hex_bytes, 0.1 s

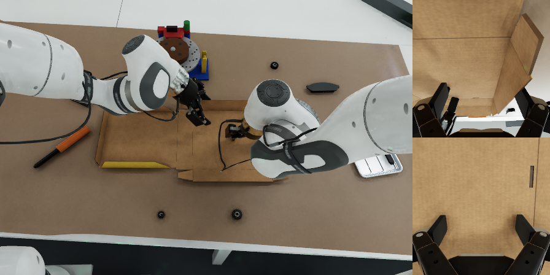R 163 833 463, 0 97 22, 100 0 0, 87. L 38 799 538, 57 82 0, 1 0 100, 87. Camera 837, 3 87 49, 100 -4 0

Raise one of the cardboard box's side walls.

80080080080080080001A8018397E9800800800000
